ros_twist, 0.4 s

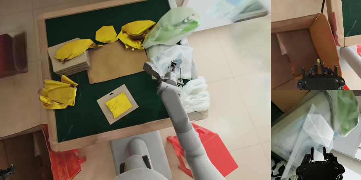R 495 -331 65, 63 -42 -65, 54 -37 76, 26. L 177 563 93, 24 -28 -93, -11 -96 26, 8. Camera 284 -70 703, 19 -4 -98, -24 -97 -1

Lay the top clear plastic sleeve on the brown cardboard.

right_twist: {linear: {x: -0.067, y: -0.007, z: 0.029}, angular: {x: -0.04, y: -0.04, z: -0.05}}
right_gripper: {position: 0.027}
left_twist: {linear: {x: 0.000, y: 0.000, z: 0.000}, angular: {x: 0.00, y: 0.00, z: 0.00}}
left_gripper: {position: 0.006}
